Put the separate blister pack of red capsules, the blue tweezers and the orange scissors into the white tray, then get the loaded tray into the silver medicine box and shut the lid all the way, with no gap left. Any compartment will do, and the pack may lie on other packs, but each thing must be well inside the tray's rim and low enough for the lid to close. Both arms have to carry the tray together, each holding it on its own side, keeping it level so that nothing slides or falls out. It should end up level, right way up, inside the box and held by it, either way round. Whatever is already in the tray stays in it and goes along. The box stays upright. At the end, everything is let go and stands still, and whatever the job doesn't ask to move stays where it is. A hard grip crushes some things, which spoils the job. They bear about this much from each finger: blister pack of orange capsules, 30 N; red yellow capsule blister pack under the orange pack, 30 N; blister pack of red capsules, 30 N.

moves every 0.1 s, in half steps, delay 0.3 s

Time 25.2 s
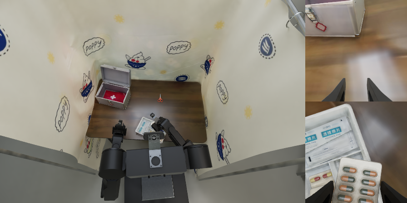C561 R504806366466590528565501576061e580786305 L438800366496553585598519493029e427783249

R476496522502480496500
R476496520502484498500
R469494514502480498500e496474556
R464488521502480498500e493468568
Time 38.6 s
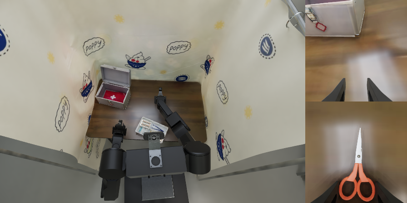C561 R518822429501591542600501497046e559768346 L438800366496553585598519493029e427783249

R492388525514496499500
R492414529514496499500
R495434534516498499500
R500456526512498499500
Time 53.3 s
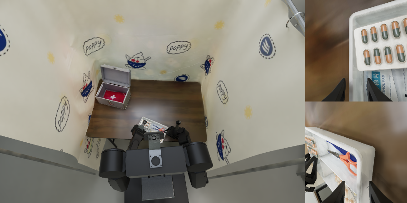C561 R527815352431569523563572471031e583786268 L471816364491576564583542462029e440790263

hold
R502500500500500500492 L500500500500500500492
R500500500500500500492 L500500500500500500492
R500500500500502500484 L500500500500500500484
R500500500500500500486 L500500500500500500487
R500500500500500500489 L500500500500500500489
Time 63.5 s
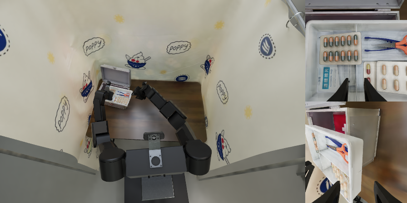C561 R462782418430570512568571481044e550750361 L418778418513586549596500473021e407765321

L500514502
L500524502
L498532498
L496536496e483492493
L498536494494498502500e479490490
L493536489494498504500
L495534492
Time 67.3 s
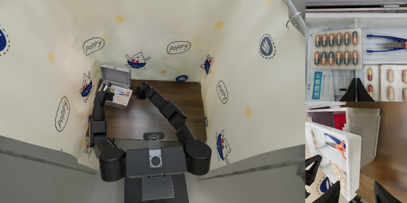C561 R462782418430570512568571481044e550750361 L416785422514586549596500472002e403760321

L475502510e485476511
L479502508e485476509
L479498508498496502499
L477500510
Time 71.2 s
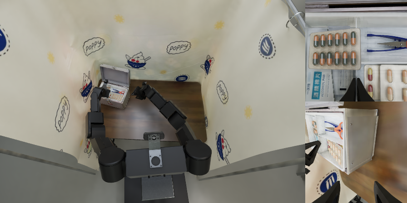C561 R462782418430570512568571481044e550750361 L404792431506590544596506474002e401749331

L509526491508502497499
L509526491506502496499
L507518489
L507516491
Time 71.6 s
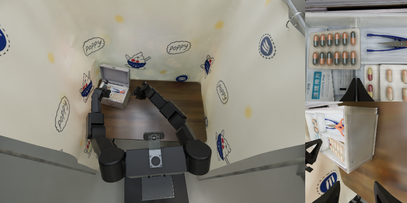C561 R462782418430570512568571481044e550750361 L405794432507586550597506475002e401751330

L507516491
L507516491
L507516491
L507516491
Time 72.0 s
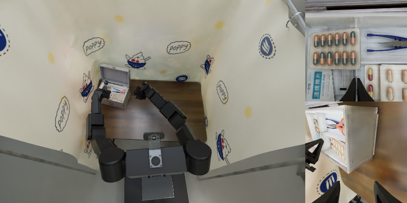C561 R462782418430570512568571481044e550750361 L405794432508586551597506475002e401752329

L505512492
L502508496
L502504498
L502504498
hold
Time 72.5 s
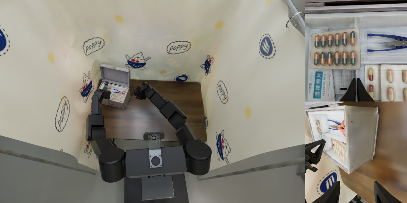C561 R462782418430570512568571481044e550750361 L406796431508586551597506475002e401752328

hold
L500502498498500500514
L498502498498500500513
L498500500500498500510
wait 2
L500496502
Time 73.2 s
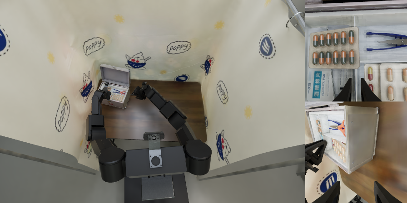C561 R462782418430570512568571481044e550750361 L406796430508586550596506474013e401753328

L500480502
L500464502
L502442506504498496500
L500430506505494492500
L494428502505484484509
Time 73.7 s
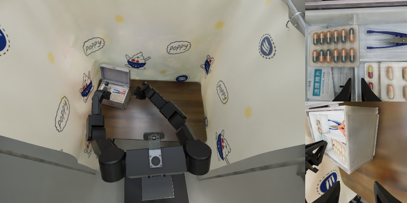C561 R462782418430570512568571481044e550750361 L406795430507587548596506474013e401753328

L492430499506474478509
L496442502506472476512
L510462503506476472508
L523470508504476472511
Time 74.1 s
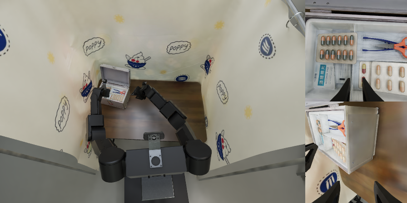C561 R462782418430570512568571481044e550750361 L405783429510586550599497486020e401754327

L537470515502476472508
L548466526504476472511
L550464532506476472508e530502526
L551462538506476472511e532496533
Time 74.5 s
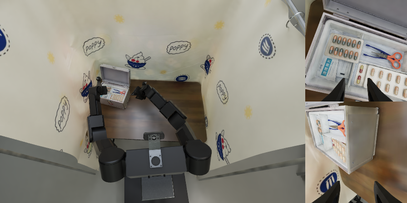C561 R462782418430570512568571481044e550750361 L407777430515583554597477509035e405756328

L549456542506478476508
L555458544506478474511
L553466540504476472508
L543468538504474474511
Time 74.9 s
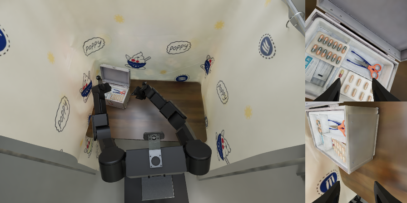C561 R462782418430570512568571481044e550750361 L414774435519580557589461524046e411758332

L541470537504474474508
L545470538502474472511
L545472536502474472508e543484536
L543470538502474472511e544484534
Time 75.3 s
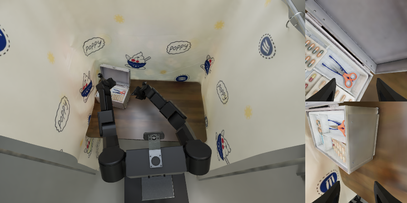C561 R462782418430570512568571481044e550750361 L422769441521575563574446539059e420758338

L543472536502478474508
L549472536502476472511
L549474534502476472508
L534480523501488482505
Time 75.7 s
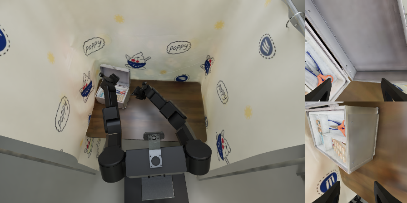C561 R462782418430570512568571481044e550750361 L430764448521569569551432553073e430756344

L528480520501490484508
L522484522501484482507
L532480523502488480500
L537482519501494484500
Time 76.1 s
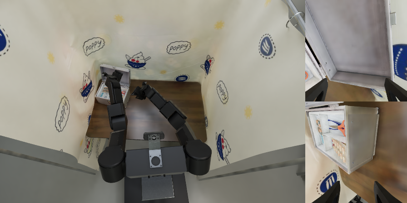C561 R462782418430570512568571481044e550750361 L434762452519567572536427558082e438754348

L525484516501494488506
L517488513501492490506
L521486514501494488500
L527484514501496488500e507486511
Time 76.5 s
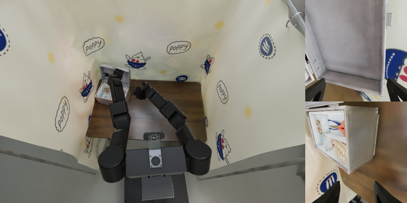C561 R462782418430570512568571481044e550750361 L438761454519565574526424560086e442752350

L523484514501494490500e505484510
L511486511
L511486509
L513488507
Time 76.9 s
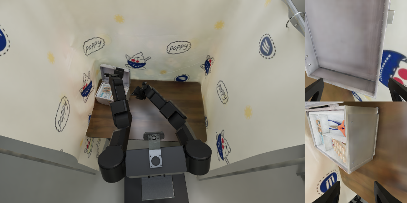C561 R462782418430570512568571481044e550750361 L440760456519564575518423561089e444751351

L514490505
L514490505
L510492505
L506494502
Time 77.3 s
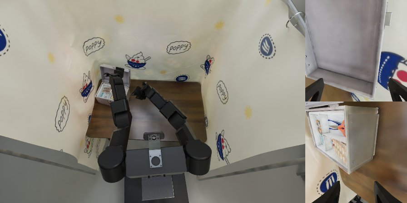C561 R462782418430570512568571481044e550750361 L440759456519563575517423561089e444750352

hold
hold
hold
L505512514
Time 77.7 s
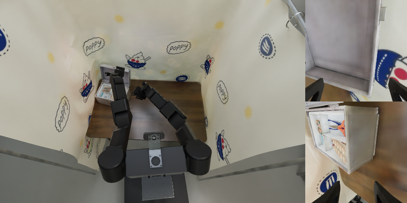C561 R462782418430570512568571481044e550750361 L442758457519563575517422560089e445749353

L508522529
L513534537498500496500
L513538539
L511542535494498498500
L512540531494500498500
L505528514
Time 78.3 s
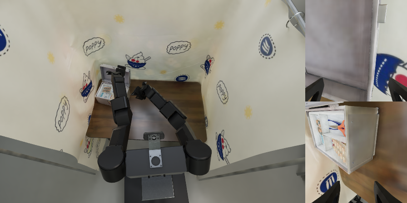C561 R462782418430570512568571481044e550750361 L443762464519561577517421559089e445745355

L496520500
L482520495
L481528490
L477522480
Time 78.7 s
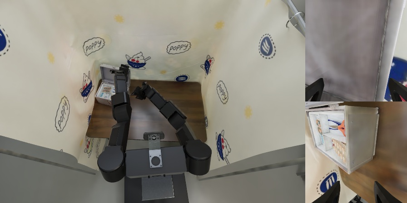C561 R462782418430570512568571481044e550750361 L448766469521563575517422560089e445740358

L474516470
L472502470
L474486474504496504500
L476484468502496504492e486536477
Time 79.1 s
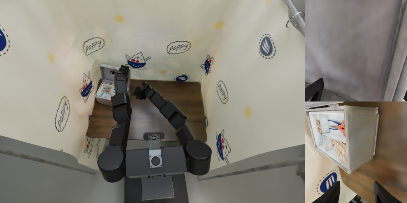C561 R462782418430570512568571481044e550750361 L447769466522563574515423562089e445742357

L483484463502498504492e484536477
L475480458504500506478
L459474455504496504484
L456476446508494505476
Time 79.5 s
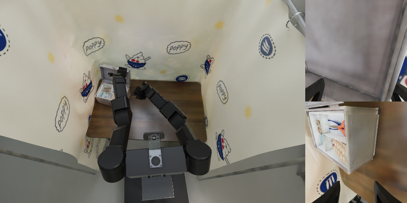C561 R462782418430570512568571481044e550750361 L447765461522563574515422561081e445749353

L457480438514496503486
L457490428518496501491
L456496424520494502500
L459502435516494501500
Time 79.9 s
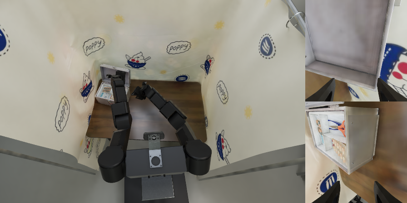C561 R462782418430570512568571481044e550750361 L444760451524559577514420558049e444757347

L461512437516496499500
L461518435518496497500e486560425
L459528435514494497500e486556423
L457542434512494501500
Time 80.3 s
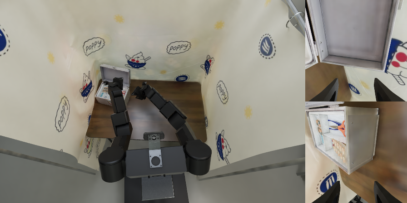C561 R462782418430570512568571481044e550750361 L441760439524550583513413548049e443769335

L463536439518496499500
L469540441514496499500
L472556446510496497500
L479550456512496497500
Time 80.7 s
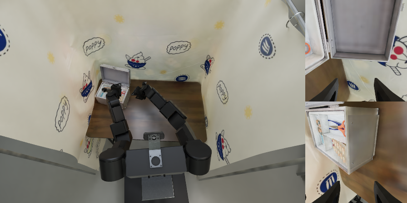C561 R462782418430570512568571481044e550750361 L436765429525538589511408537049e444778322

L481550460508496497500
L488548469506498496500e494520445
L488542479506498498500e487514457
L487544481
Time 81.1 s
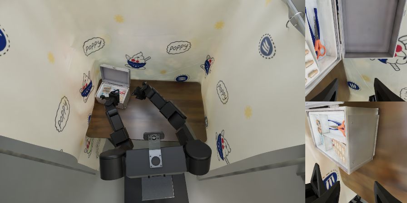C561 R462782418430570512568571481044e550750361 L433774421525530592508405529049e445785310

L485536485498498502500
L485528487
L485524487500498500500
L485530485500498500500e482506475
